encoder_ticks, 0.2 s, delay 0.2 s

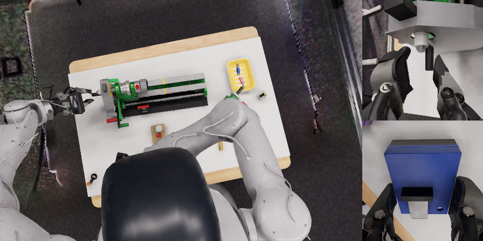R joints -14 -90 -38 -90 -3 34 42, 208 65 22, 6 14 -99, 92 -38 0, 66. L joints 30 -45 -6 -54 91 -26 46, 486 217 140, 26 -81 -53, -88 3 -48, 25. Camera 155 -49 1361, 14 -3 -99, -20 -98 0
1888,1020,1618,1020,2011,2430,2521,66,2390,1540,1979,1429,3089,1748,2577,25

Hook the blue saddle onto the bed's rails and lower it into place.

1928,1032,1640,964,2024,2452,2544,25,2390,1540,1979,1429,3089,1748,2577,25
